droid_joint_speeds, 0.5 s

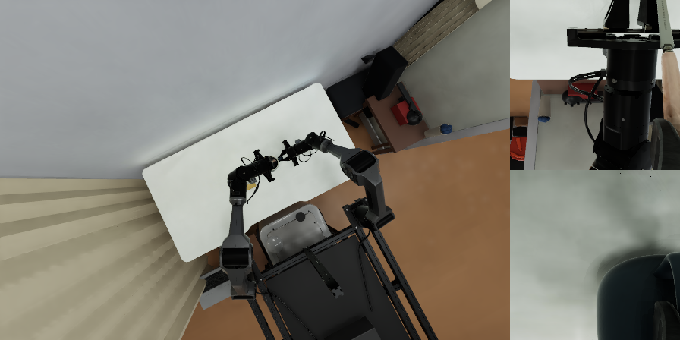R joints 6 147 -84 63 46 44, 410 -115 58, 1 65 -76, -100 1 0, 14. L joints -24 129 -102 -49 55 -90, 406 -43 246, 0 -71 -71, 100 0 0, 11. Camera 368 68 1048, 5 -3 -100, -46 -89 0

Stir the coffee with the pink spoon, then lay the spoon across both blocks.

[0.00, 0.00, 0.00, 0.00, 0.00, 0.00, 1.00, 0.00, 0.00, 0.00, 0.00, 0.00, 0.00, 1.00]
